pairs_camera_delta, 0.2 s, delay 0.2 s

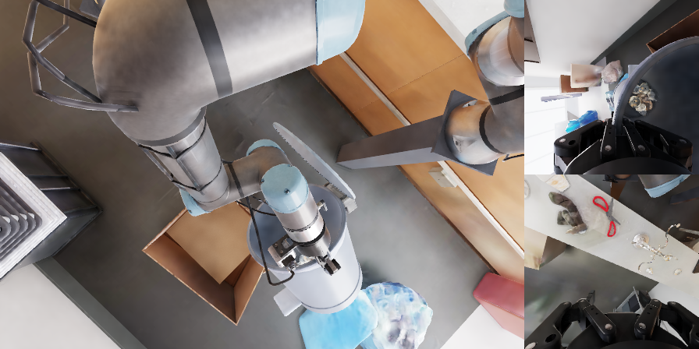R 723 -440 389, 4 -44 90, -93 -34 -12, 88. L 152 214 754, 38 64 67, -44 -51 74, 9. Camera 1525, 11 -2 -99

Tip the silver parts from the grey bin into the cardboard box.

L: position x=-109 y=+113 z=+27 rotation rx=-15.9 ry=+11.6 rz=-6.0 grip=-8
